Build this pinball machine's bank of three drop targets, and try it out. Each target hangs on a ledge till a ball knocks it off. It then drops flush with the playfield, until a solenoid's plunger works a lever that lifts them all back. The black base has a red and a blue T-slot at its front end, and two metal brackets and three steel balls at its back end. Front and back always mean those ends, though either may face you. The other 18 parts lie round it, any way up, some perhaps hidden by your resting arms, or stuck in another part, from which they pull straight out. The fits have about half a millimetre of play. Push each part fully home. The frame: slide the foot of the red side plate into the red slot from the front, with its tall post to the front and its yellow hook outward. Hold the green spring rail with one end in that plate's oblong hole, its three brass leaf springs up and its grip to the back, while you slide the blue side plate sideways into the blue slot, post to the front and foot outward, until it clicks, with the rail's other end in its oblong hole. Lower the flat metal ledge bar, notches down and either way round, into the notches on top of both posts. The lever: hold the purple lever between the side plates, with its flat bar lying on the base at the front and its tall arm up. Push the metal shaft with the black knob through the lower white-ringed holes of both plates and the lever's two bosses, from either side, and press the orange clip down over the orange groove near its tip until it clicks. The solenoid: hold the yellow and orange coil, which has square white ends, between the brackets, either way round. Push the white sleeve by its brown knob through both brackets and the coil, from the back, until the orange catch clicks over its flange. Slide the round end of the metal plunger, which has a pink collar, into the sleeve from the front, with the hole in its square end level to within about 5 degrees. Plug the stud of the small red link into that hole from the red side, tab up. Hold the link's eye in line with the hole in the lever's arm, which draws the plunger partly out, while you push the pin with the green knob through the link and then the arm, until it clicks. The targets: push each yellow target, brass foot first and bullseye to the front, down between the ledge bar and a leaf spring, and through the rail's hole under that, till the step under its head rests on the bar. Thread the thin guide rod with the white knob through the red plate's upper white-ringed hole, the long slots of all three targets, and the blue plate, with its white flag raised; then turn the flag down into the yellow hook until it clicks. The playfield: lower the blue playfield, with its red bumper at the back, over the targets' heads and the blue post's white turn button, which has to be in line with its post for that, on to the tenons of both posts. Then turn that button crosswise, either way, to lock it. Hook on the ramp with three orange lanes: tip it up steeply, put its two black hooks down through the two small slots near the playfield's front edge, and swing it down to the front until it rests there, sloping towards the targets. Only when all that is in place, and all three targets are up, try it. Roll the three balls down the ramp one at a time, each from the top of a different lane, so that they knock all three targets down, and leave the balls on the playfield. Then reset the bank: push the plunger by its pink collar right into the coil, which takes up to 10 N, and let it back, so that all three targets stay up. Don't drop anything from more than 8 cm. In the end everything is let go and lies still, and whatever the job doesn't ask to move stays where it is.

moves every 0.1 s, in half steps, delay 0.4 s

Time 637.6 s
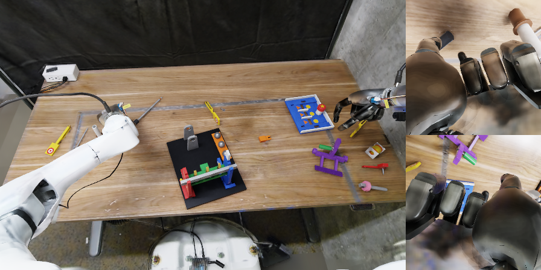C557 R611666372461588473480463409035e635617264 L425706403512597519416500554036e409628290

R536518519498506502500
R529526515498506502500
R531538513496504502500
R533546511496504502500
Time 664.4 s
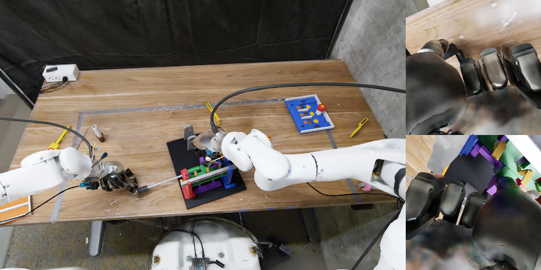C557 R499690352496599491534493406017e606621310 L444710333552569450470570565016e383598264

L515498509
L515498509
L515498507
L515498507
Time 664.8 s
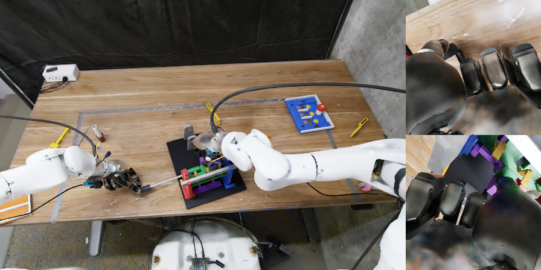C557 R499690352496599491534493406017e606621310 L446711333552569450470570564016e383598266

L515498507e506488519
L515498507e506488521
L511498507
L513498507
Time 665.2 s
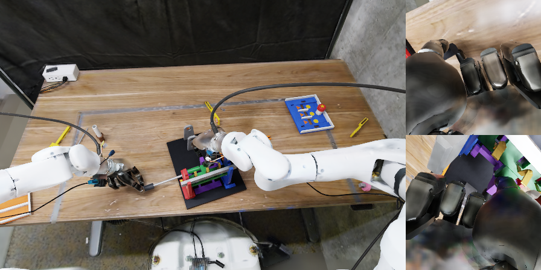C557 R499690352496599491534493406017e606621310 L449711335552569450470570564016e384598269

L515500507
L515498507
L513498507
L513498507
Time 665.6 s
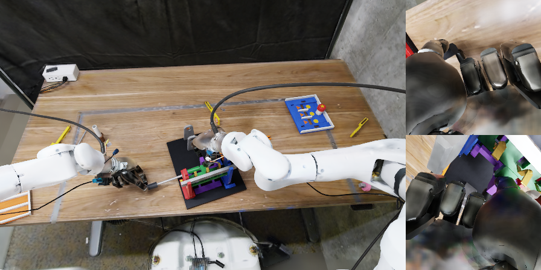C557 R499690352496599491534493406017e606621310 L452710336552569450470570565016e385597272

L515500507
L515500509
L513498507
L513498507
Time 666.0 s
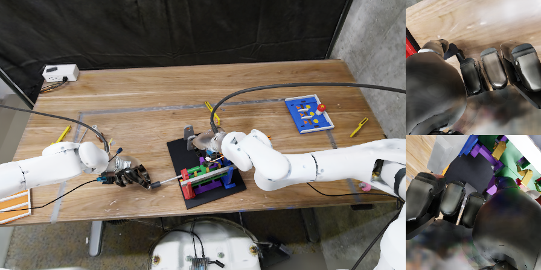C557 R499690352496599491534493406017e606621310 L454710337552569450470570564016e386597274

L515498507e508492519
L515498509e508490519
L509498507
L510500505
